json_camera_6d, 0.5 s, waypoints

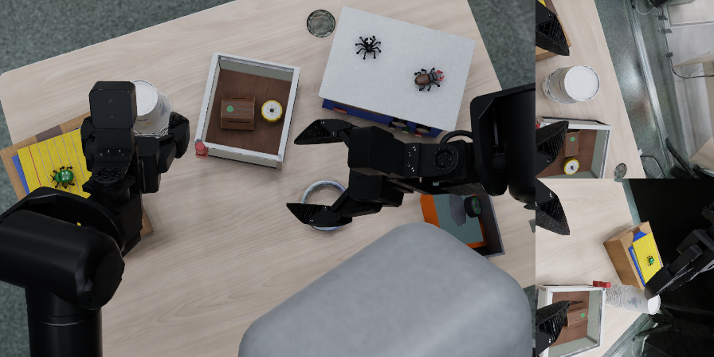R 32 -7 1035, -76 1 65, 12 -98 16, 81. L -174 -89 1056, -1 -52 85, 100 2 2, 80. Camera 1233, 0 -16 -99
{"right": {"position": [0.032, -0.007, 1.035], "rotation": [-0.640, -0.199, -0.742, 0.122, -0.980, 0.158], "gripper": 0.081}, "left": {"position": [-0.174, -0.089, 1.056], "rotation": [0.027, -0.853, -0.522, 1.000, 0.019, 0.019], "gripper": 0.080}}

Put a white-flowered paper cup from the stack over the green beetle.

{"right": {"position": [0.032, -0.007, 1.035], "rotation": [-0.640, -0.200, -0.742, 0.121, -0.980, 0.160], "gripper": 0.082}, "left": {"position": [-0.181, -0.109, 1.107], "rotation": [-0.042, -0.856, -0.514, 0.999, -0.051, 0.003], "gripper": 0.080}}
